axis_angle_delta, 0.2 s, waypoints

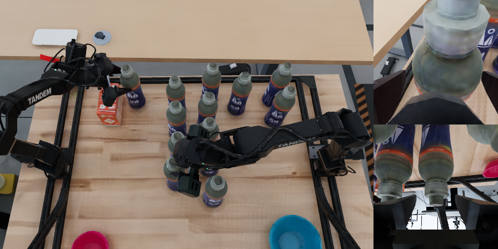R -41 42 228, 13 71 -69, -98 19 1, 63. L 277 225 160, 25 -81 -52, -95 -30 1, 76. Camera -293 4 1018, 42 1 -91, -1 -100 -1

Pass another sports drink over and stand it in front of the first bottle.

right position: 0.0 0.3 -0.4; rotation: -0.05 -0.48 0.88 0.5; gripper: 6.2
left position: -0.4 1.1 0.5; rotation: 0.82 0.56 0.13 0.6; gripper: 7.7
